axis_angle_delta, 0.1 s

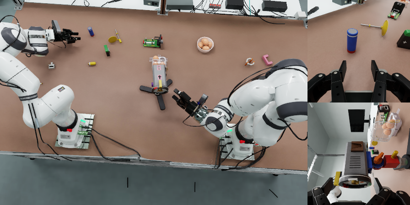R 175 -87 214, 63 78 1, 0 1 -100, 88. L 654 616 62, 41 -80 -44, -86 -50 12, 53. Camera -302 10 1276, 36 1 -93, 6 -100 1

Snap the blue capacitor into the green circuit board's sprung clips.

right position: 0.0 0.0 0.0; gripper: 8.8
left position: 3.1 -1.1 0.0; rotation: -0.50 -0.86 -0.04 10.7
